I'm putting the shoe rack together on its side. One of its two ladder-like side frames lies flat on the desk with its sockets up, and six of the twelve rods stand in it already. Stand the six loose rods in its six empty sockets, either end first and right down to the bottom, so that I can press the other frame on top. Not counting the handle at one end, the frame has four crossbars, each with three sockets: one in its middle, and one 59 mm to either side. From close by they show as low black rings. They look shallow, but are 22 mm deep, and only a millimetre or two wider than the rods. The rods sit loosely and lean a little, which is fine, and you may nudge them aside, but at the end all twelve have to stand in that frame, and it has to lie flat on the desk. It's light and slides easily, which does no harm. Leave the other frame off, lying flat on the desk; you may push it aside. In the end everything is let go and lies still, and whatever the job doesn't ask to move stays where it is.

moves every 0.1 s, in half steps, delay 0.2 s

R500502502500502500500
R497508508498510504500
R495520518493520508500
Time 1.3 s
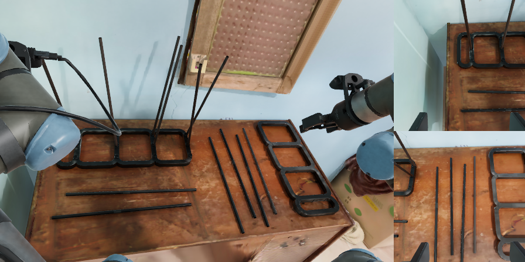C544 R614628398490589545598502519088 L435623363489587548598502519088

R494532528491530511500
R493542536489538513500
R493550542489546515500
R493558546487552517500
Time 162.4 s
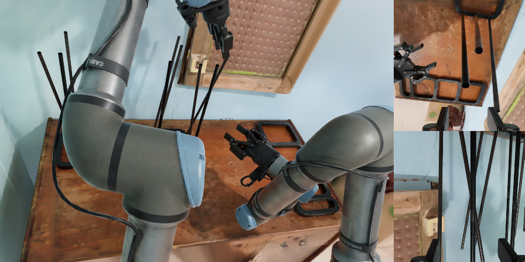C544 R566665427428500570430500428066 L544604445540591515465500594046

hold
hold
hold
hold
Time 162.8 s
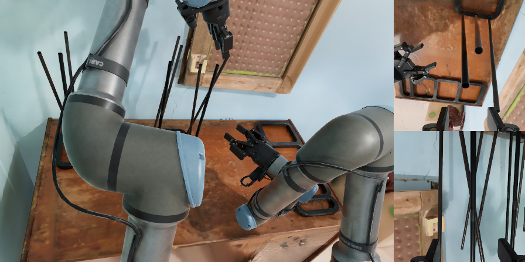C544 R566665427428500570430500428066 L544604445540591515465500594046

done
